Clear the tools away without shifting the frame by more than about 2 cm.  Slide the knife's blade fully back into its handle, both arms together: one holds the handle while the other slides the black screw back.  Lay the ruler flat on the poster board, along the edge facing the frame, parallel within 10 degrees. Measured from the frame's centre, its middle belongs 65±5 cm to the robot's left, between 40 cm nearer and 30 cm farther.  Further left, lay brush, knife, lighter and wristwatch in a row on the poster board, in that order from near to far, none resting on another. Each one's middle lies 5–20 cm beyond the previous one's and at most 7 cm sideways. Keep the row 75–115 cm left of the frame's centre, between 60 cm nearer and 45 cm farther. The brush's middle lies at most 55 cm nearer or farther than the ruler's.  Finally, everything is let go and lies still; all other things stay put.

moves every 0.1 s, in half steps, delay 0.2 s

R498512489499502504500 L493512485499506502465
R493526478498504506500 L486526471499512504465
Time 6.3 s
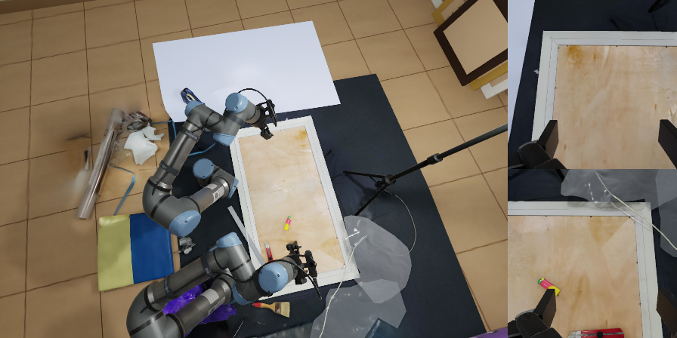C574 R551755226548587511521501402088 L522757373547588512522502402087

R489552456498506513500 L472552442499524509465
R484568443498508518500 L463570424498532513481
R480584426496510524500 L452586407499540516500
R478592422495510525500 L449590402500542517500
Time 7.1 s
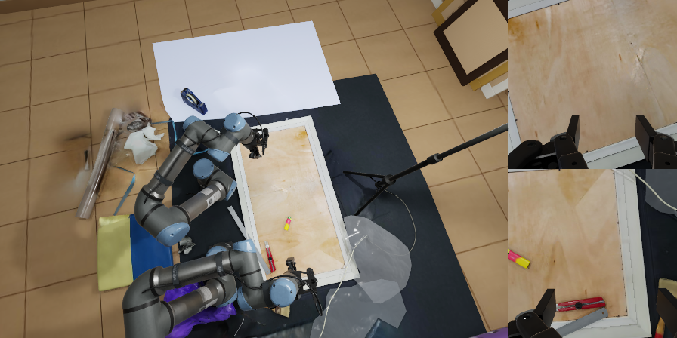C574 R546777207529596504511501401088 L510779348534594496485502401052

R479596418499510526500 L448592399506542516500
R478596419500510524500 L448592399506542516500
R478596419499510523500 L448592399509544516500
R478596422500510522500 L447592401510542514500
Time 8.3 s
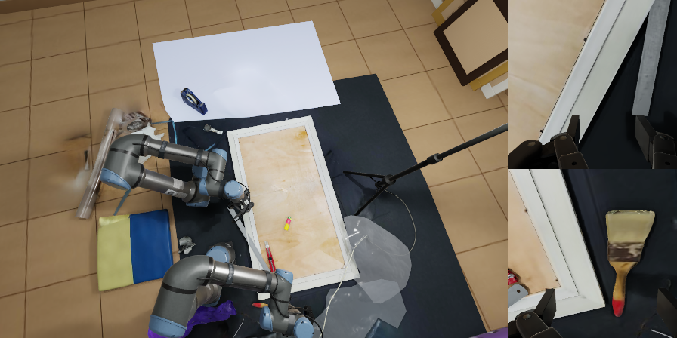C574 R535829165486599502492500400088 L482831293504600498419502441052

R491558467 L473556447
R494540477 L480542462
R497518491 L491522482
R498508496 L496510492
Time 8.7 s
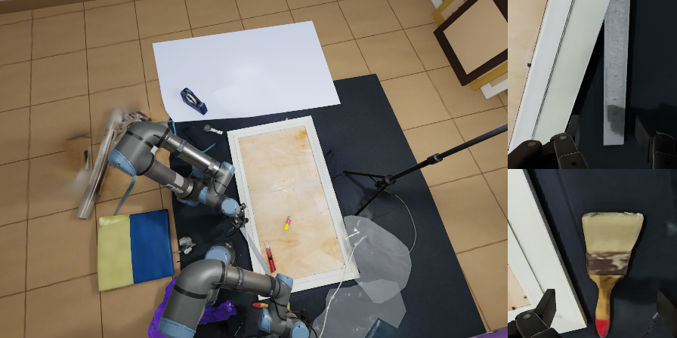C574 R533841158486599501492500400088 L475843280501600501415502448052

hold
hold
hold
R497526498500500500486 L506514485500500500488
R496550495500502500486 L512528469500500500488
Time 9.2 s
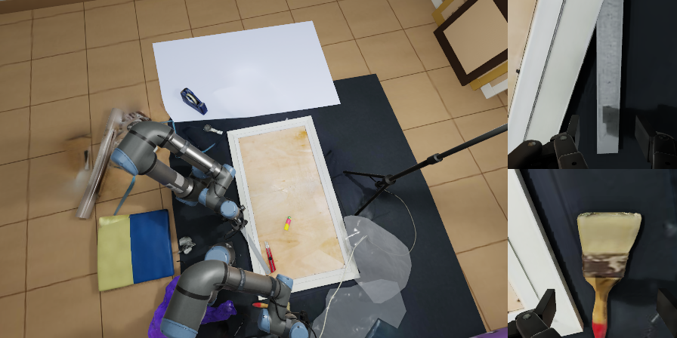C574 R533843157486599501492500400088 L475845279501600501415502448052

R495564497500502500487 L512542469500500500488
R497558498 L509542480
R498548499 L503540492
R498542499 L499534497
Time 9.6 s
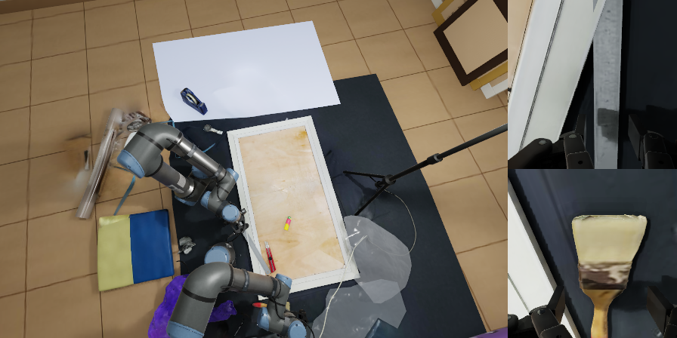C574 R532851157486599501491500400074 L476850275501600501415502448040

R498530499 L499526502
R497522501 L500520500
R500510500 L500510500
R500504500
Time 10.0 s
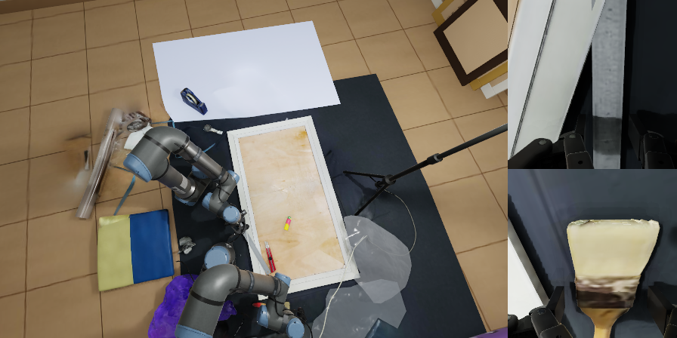C574 R532858156486599501491500400074 L476856274501600501415502448040

hold
hold
hold
R500500500500500500460 L500500500500500500460
R501500498500500500460 L500500500500500500460
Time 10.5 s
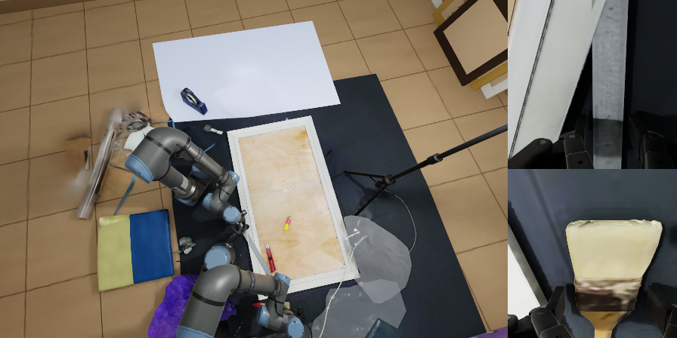C574 R532859156486599501491500400074 L476857274502600501415502448040

R500500500500500500460 L500500500500500500461
R500500500500500500460 L500500500500500500473
R500500500500500500460 L500500500500500500473
R500500500500500500460 L500500500500500500473
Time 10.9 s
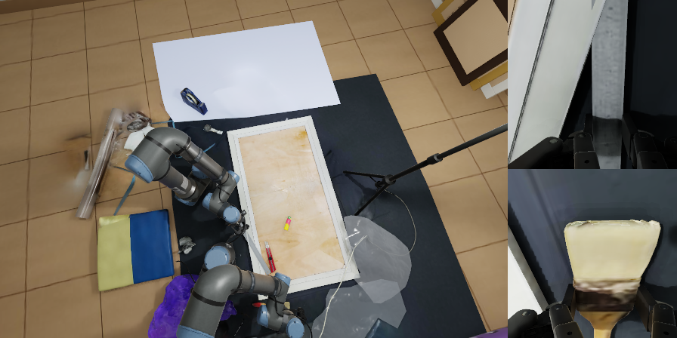C574 R532859156486599501491500400055 L476857274501600501415502448027

R500482500500500500460 L502476501
R500464500 L502450504
R504430505 L522414527498496499490
R505412511 L537400549498492499490
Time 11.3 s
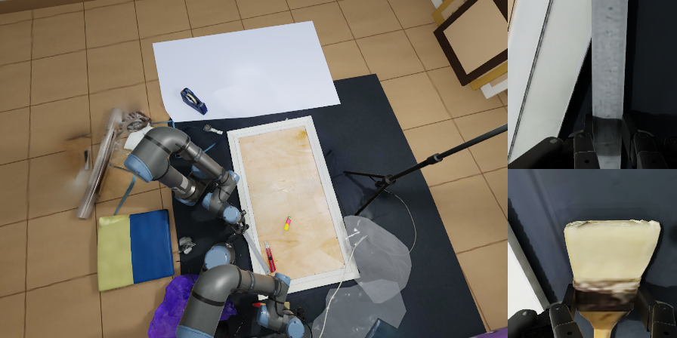C574 R532857156486599501491500400055 L476855274501600501415502448027

R510396531 L560408582498482499490
R514394546 L569430598500476500490
R521408572500512500490 L579456615500472500490
R526422586500522500490 L579466618500476500490
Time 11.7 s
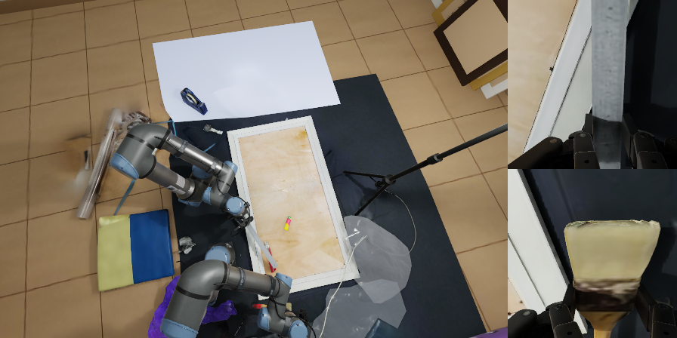C574 R533842160486599501491500400055 L483839285501600501418502442027

R528452604500530500490 L582482621500478500490
R532466609501528498490 L582488621500480500490
R529486617501530498490 L578496624500476500490
R526494617500532500490 L575496627501474498490
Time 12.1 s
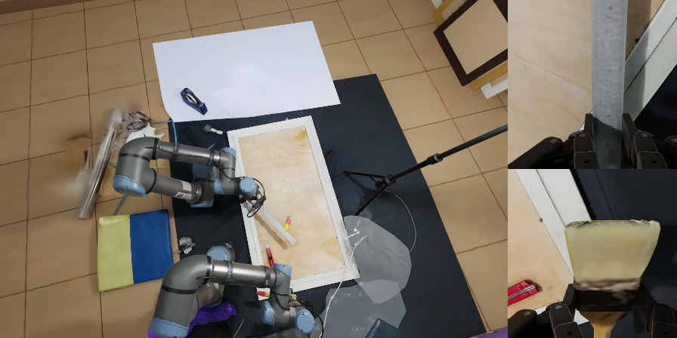C574 R537829176486599503478500403055 L498834306501600501428501430027

R523500618500534500490 L564498633501472498490
R523500618500532500490 L556498638501474498490
R519500620501530498490 L540500644500474500490
R517500621500528500490 L531500645498472499490
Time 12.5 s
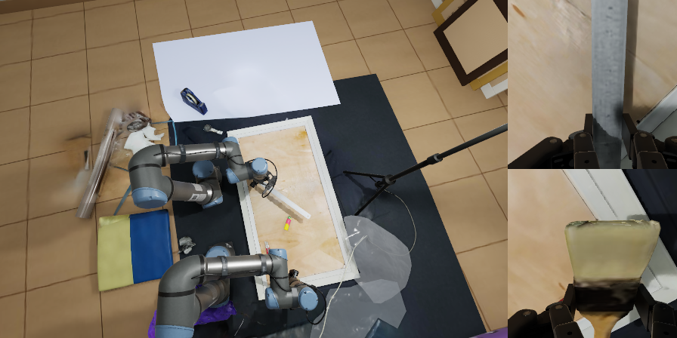C574 R542828197487599506458500409055 L510833330501600502441502419027

R515498619500526500490 L516498647498472499490
R515498619500524500490 L509498647501474498490
R512500620500524500490 L496498648500476500490
R512500620500522500490 L489500647500474500490
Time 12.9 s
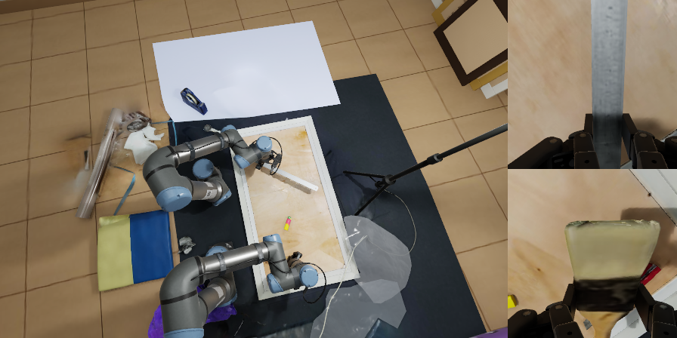C574 R545828219489599508443500418055 L515834356501600501456501410027

R509502621500522500490 L479498648500474500490
R511500622500520500490 L472498643501476498490
R508500622500520500490 L462498644501478498490
R511498622500520500490 L458498643500478500490
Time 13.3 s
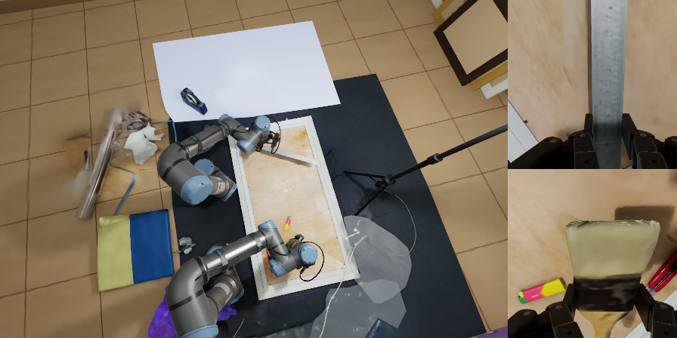C574 R547828241490599509432500427054 L512834383500600501471501404027

R509498621501520498490 L454500641500478500490
R509498621501520498490 L451500639500478500490
R507500621500520500490 L447502638500480500490
R506500623500520500490 L448504639500480500490
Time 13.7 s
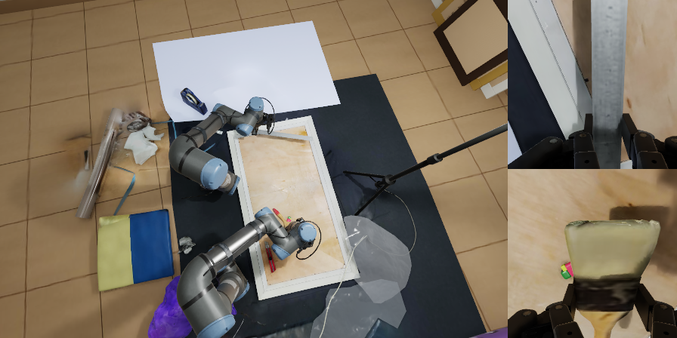C574 R549828266492599511422500438054 L503834412500600501486501401027

R507500621500522500490 L448514639500480500490
R507500621500524500490 L449520637503478499490
R508500622500526500490 L450536633502474501490
R506500623500524500490 L451548629500470500490
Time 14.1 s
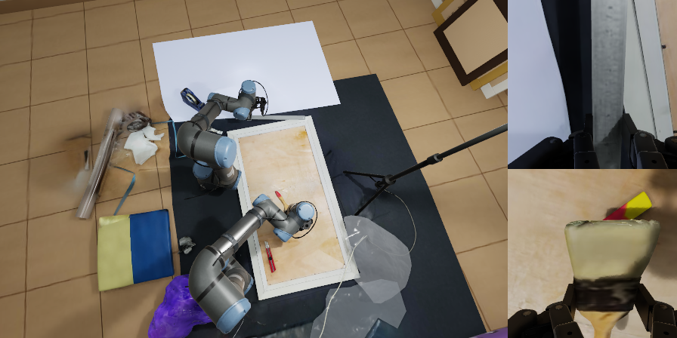C574 R550828285493599511415500447054 L495835434500600501498501400027

R507498621500522500490 L459570605500476500490
R507500621500522500490 L467582584501486498490
R507502621500520500490 L484580545
R507506621501520498490 L491568523
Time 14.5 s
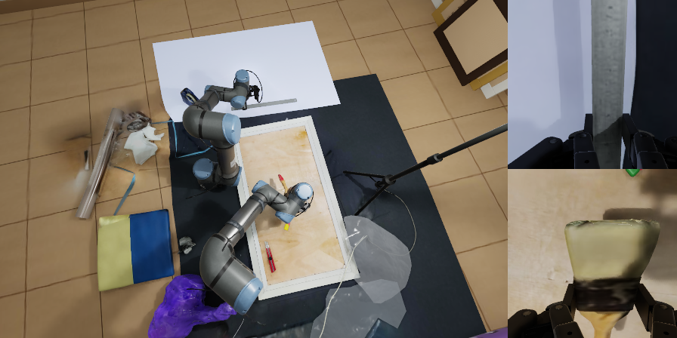C574 R551828307495599512408500461054 L487845455500600502514502401027

R506510611500520500490 L499546504
R506518601500522500490 L499532502
R504522568500518500490 L499512502500500500522
R502526540501512498490 L499504502500500500522
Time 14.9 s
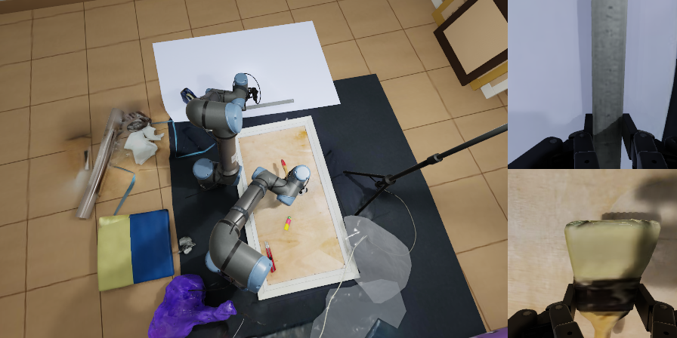C574 R552829328497599513404500474054 L485856459500600502515502401027

R501516513 L499500502500500500522
R498510506 L499500502500500500516
hold
hold
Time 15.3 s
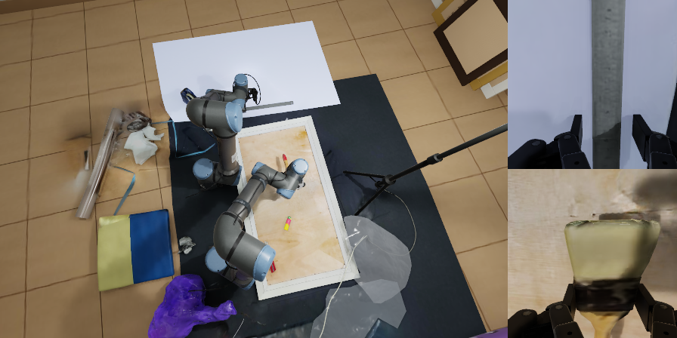C574 R553832335498599513402501480054 L485857459500600502515502401048

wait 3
L501476498
L501450498
L507406490
L512380482
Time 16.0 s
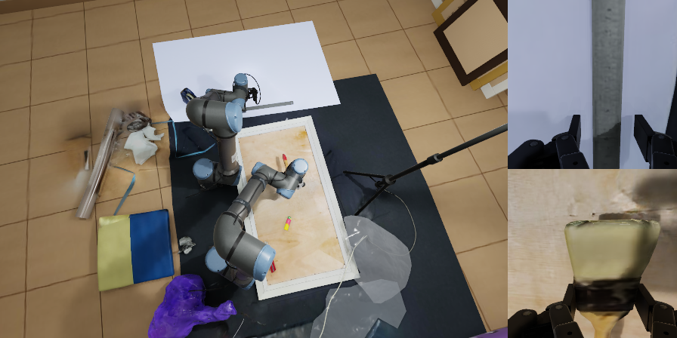C574 R553833336498599513402501480054 L485855459500600501515501401050

L528368459502496501500
L538374441501492503500
L550396416499468509500
L557412403494446515500
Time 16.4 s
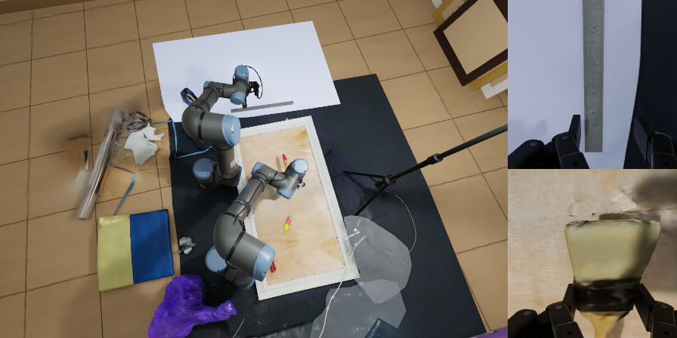C574 R553833336498599513402501480055 L488835455499600501516502401050

L568438387493434517500
L571452382491436516500
L574472374491442513500
L574480374491446513500
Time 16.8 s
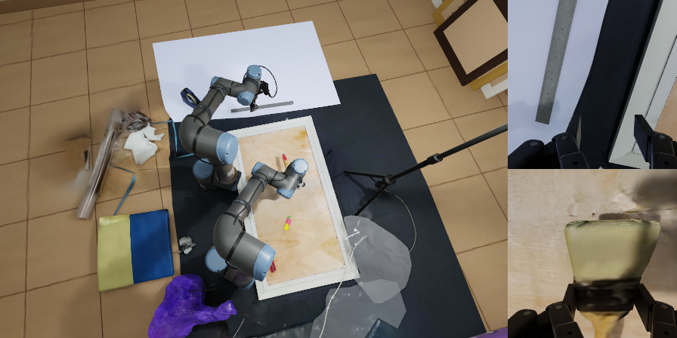C574 R553833336498599513402501480055 L499820436491600496546501411050

L575490372489448512500
L577494373490448510500
L578498372487446508500
L578500372487446508500
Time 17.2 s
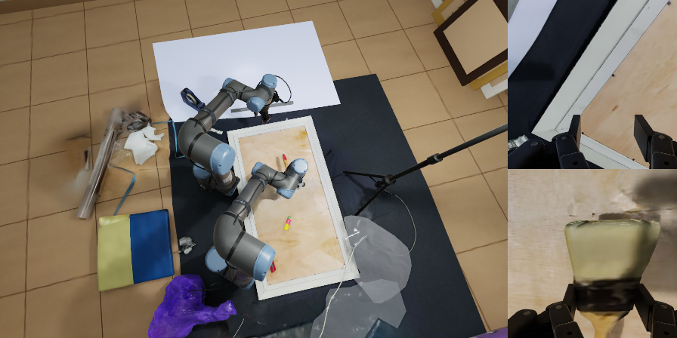C574 R553833336498599513402501480055 L512817413486598486574501433050

L578498372488452507500
L577500371489460505500
L577502371491464503500
L575504370489462502500
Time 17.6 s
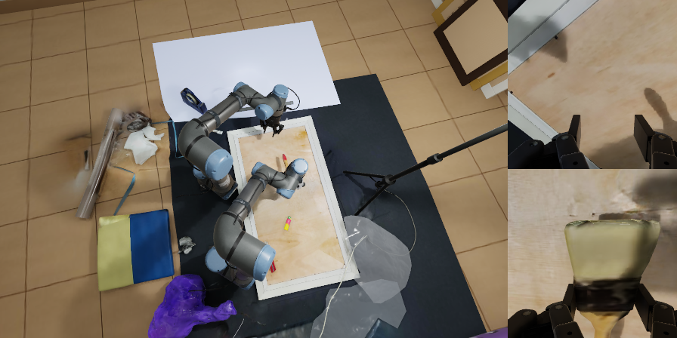C574 R553833336498599513402501480055 L527817390488596474592501460050

L577510371488456504500
L577514371486452503500
L569522385483444500500
L562526399482440498500
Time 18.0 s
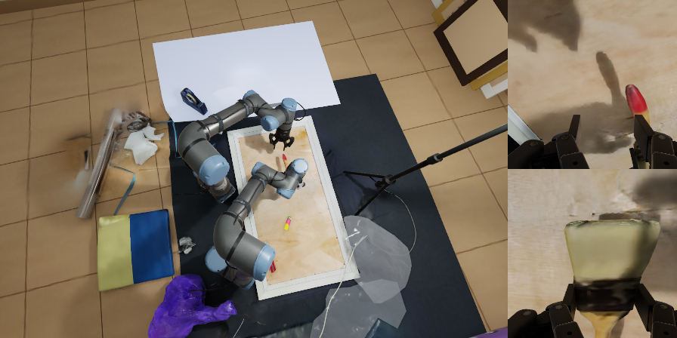C574 R553833336498599513402501480055 L541818366494593465599500485050

L539528437487454498500
L522528461493474500500
L505518489497492501500
L502510494
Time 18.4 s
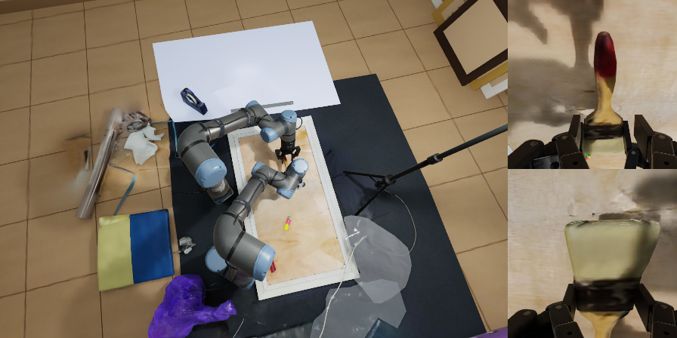C574 R553833336498599513402501480055 L550822351508589456599500517050

hold
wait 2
L499518494500498500500
L497538491
L498548492
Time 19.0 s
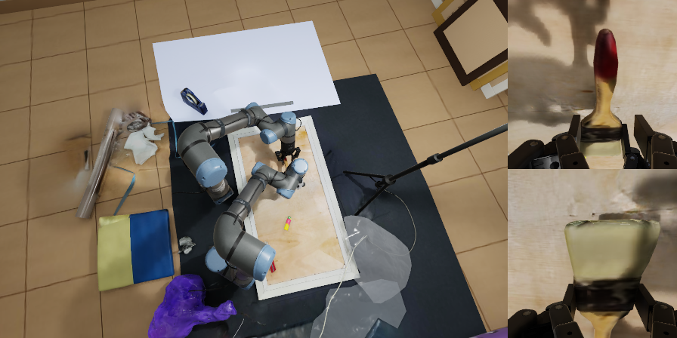C574 R553833336498599513402501480055 L551824349508589455598500519050

L499544497
L500532500
L498524499
L500512500500498500460
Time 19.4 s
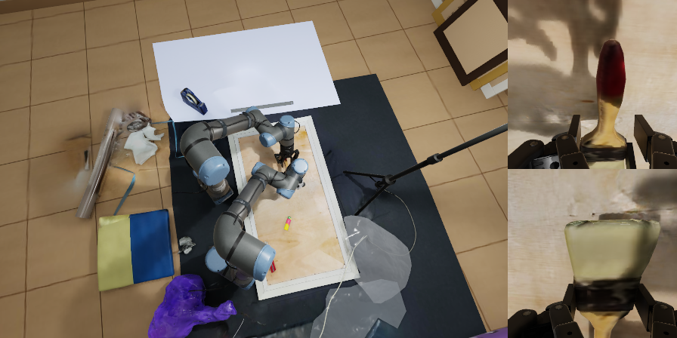C574 R553833336498599513402501480055 L551832348509589456598500520050

L500506500500498500460
L500500500500498500460
L500500500500500500466
L500500500500500500482
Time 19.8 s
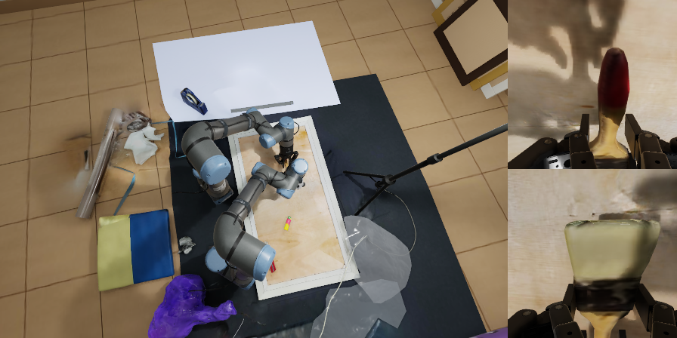C574 R553833336498599513402501480055 L551834348509589456598500521026

L498500499500500500483
L498500499500500500483
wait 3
R503498499500500500534
R503498499500500500534
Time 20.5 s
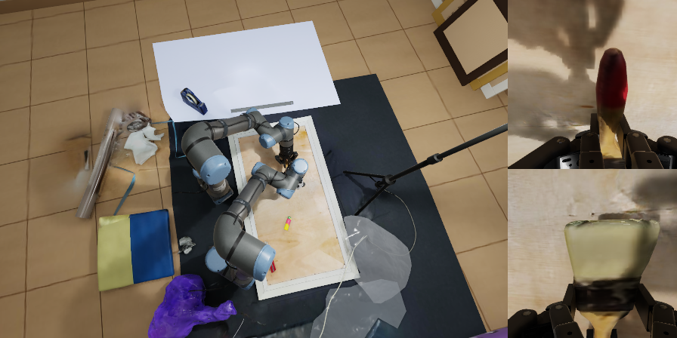C574 R553833336498599513402501480054 L551834348509589456598500521018

R503496499500500500534
R500496500500500500527
R500472490500500500515
R501446481
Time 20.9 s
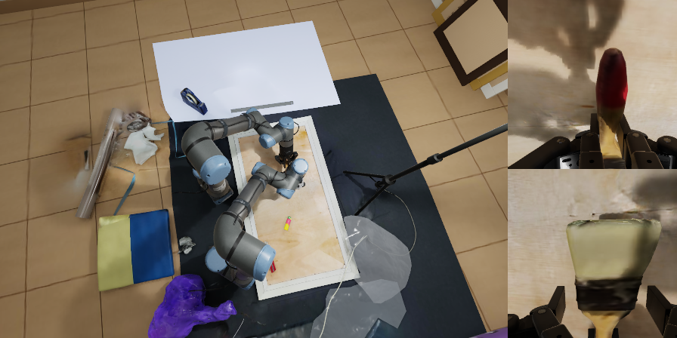C574 R553833336498599513402501480085 L550834348509589455598500521018

R491430438
R482432403
R471460366499498502500 L493500514
R468484359 L484500528
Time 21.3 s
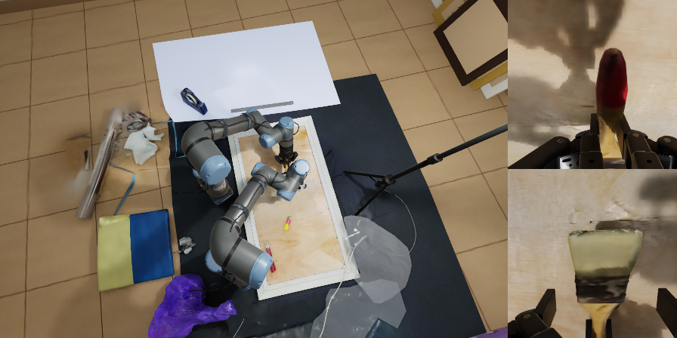C574 R552824329498599513402501480088 L550834348509589456598500521018

R464504351 L460498562
R464504351498498499500 L445498584
R464504351 L430498609
R464506351 L425500616
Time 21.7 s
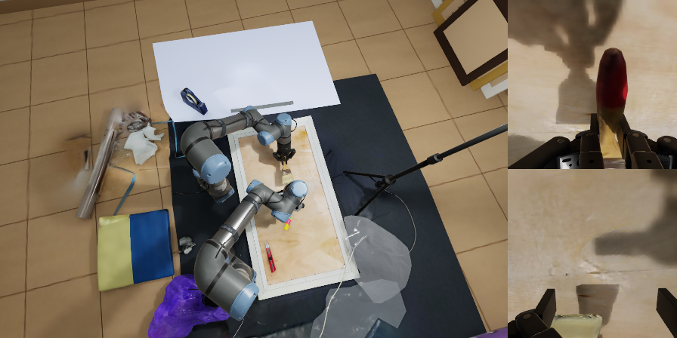C574 R546821303497599512402500479088 L546834355509589456598500521018

R464506351498498499500 L421498623
R464506351 L421498623
R464504351 L421496623
R464506351498498499500 L421498623
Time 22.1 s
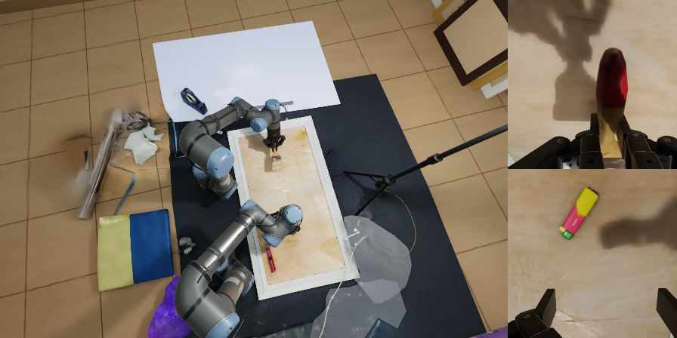C574 R539823276498599511402500478088 L532834377509589455598500521018

R463506353 L422498624
R463508353 L421500623
R464520354497500501500 L421498623
R463530356 L421498623
